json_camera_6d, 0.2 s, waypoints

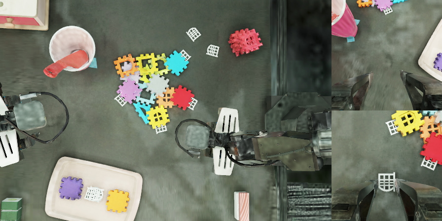R 99 72 817, -42 1 91, 12 -99 6, 27. L -296 24 702, 24 -7 97, 30 95 -1, 51. Camera 840, 13 -4 -99
{"right": {"position": [0.099, 0.072, 0.817], "rotation": [-0.900, -0.131, -0.415, 0.115, -0.991, 0.062], "gripper": 0.027}, "left": {"position": [-0.296, 0.024, 0.702], "rotation": [0.923, -0.290, -0.252, 0.297, 0.955, -0.008], "gripper": 0.051}}

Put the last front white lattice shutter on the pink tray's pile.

{"right": {"position": [0.097, 0.073, 0.817], "rotation": [-0.899, -0.129, -0.419, 0.113, -0.992, 0.063], "gripper": 0.022}, "left": {"position": [-0.296, 0.024, 0.702], "rotation": [0.923, -0.292, -0.251, 0.299, 0.954, -0.008], "gripper": 0.051}}
